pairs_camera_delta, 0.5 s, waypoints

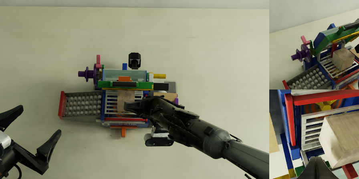R 29 35 781, -34 -20 92, -93 -7 -36, 0. L -209 73 590, 47 -60 65, 86 49 -18, 99. Camera 849, 4 -42 -91

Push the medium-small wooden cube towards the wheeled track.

R: position x=-6 y=+0 z=+22 rotation rx=-0.5 ry=+0.0 rz=-0.4 | L: position x=+0 y=+0 z=+0 grip=+1
